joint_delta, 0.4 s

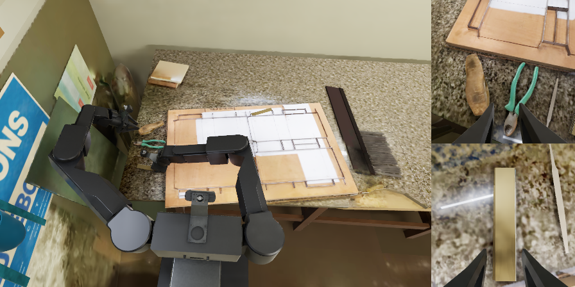R joints -84 -10 104 -78 -89 -6 48, 372 254 26, 5 47 -88, 99 -12 -1, 38. L joints 99 -52 -113 46 74 -74 -12, 538 368 138, 27 -66 -70, -93 -37 -1, 27. Camera -184 -46 1088, 56 1 -83, 5 -100 2

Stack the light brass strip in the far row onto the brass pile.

R451549452443473458533469 L500500500500500500500501
